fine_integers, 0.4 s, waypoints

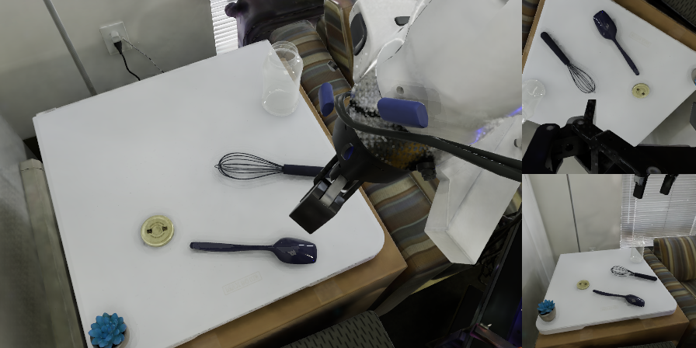R 490 205 433, 25 -3 -97, 9 100 -1, 88. Camera 428 435 875, 26 -40 -88, -84 -54 0
48994,20520,43333,1346,28889,-279,8780

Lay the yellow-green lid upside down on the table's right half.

60128,23857,29755,3173,26489,-1328,8780
